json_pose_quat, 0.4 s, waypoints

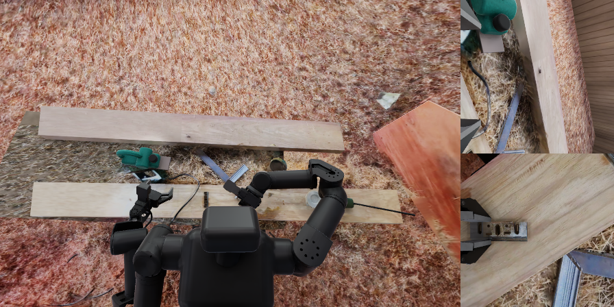R 204 -83 79, 0 0 -100, 84 -54 0, 26. L 266 318 203, 80 -24 -55, -29 -96 -2, 107. Camera 64 -3 1202, 34 1 -94, 4 -100 0
{"right": {"position": [0.204, -0.083, 0.079], "rotation": [0.000, 0.878, 0.478, 0.001], "gripper": 0.026}, "left": {"position": [0.266, 0.318, 0.203], "rotation": [0.063, 0.869, -0.134, 0.471], "gripper": 0.107}}

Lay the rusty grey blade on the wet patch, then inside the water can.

{"right": {"position": [0.204, -0.084, 0.079], "rotation": [0.001, 0.878, 0.478, 0.001], "gripper": 0.000}}
